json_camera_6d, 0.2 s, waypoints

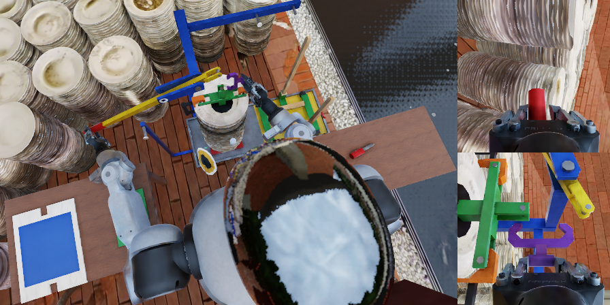R 51 -270 927, -64 -75 17, 0 -23 -97, 40. L -562 -94 1022, -61 -59 52, -39 -35 -85, 34. Camera 1474, 0 -23 -97
{"right": {"position": [0.051, -0.270, 0.927], "rotation": [-0.769, 0.623, -0.144, -0.001, -0.226, -0.974], "gripper": 0.040}, "left": {"position": [-0.562, -0.094, 1.022], "rotation": [-0.688, 0.726, 0.017, -0.391, -0.350, -0.851], "gripper": 0.034}}

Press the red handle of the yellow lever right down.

{"right": {"position": [0.051, -0.270, 0.927], "rotation": [-0.769, 0.623, -0.145, 0.000, -0.227, -0.974], "gripper": 0.000}, "left": {"position": [-0.583, -0.105, 0.963], "rotation": [-0.747, 0.665, -0.009, -0.281, -0.329, -0.902], "gripper": 0.033}}
